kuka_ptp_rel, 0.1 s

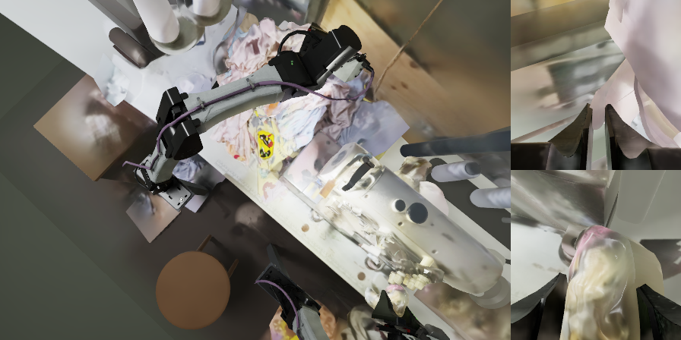R joints -75 93 55 -61 -68 -99, 202 -467 109, 88 30 -37, 32 -95 -2, 45. L joints -23 124 118 -25 -38 72, 579 170 259, 86 30 -41, -40 -9 -91, 9. Camera 150 7 806, 11 8 -99, 65 -76 1

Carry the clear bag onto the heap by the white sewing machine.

R: PTP_REL {A1 0.01, A2 -0.37, A3 -0.39, A4 0.64, A5 0.09, A6 0.38}
R: GRIP(0.0)
L: PTP_REL {A1 -0.01, A2 -0.22, A3 -0.28, A4 0.28, A5 0.04, A6 0.12}
L: GRIP(0.0)
